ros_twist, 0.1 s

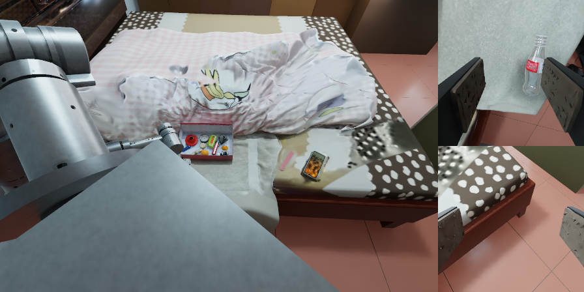R 729 -409 272, 74 -1 -68, -1 -100 0, 78. L 290 472 115, 3 2 -100, -54 -84 -3, 46. Base. Head 42 53. Camera 68 41 914, 45 41 -80, 67 -74 0

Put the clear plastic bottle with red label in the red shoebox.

right_twist: {linear: {x: 0.000, y: 0.000, z: 0.000}, angular: {x: 0.00, y: 0.00, z: 0.00}}
right_gripper: {position: 0.078}
left_twist: {linear: {x: -0.152, y: -0.055, z: -0.129}, angular: {x: -0.11, y: 0.12, z: -0.07}}
left_gripper: {position: 0.046}
cmd_vel: {linear: {x: 0.000, y: 0.000}, angular: {z: 0.01}}
head: {pan: 0.00, tilt: 0.00}
